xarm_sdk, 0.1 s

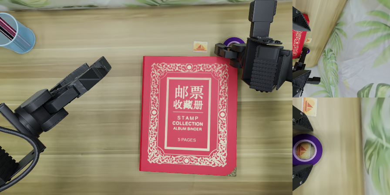R 494 -239 14, 40 -1 -92, -3 -100 0, 70. L 398 106 261, 66 -60 -45, -2 -61 79, 80. Camera 308 -8 720, 6 4 -100, 0 -100 -4
right.set_servo_cartesian([494.3, -238.6, 13.6, 180.0, -23.5, -2.0])
right.set_gripper_position(547)
left.set_servo_cartesian([398.3, 106.4, 261.4, 119.5, -24.8, 34.6])
left.set_gripper_position(630)

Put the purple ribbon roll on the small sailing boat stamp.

right.set_servo_cartesian([496.5, -237.8, 16.1, 180.1, -23.8, -1.8])
right.set_gripper_position(465)
left.set_servo_cartesian([398.3, 106.2, 261.5, 119.5, -24.8, 34.7])
left.set_gripper_position(628)
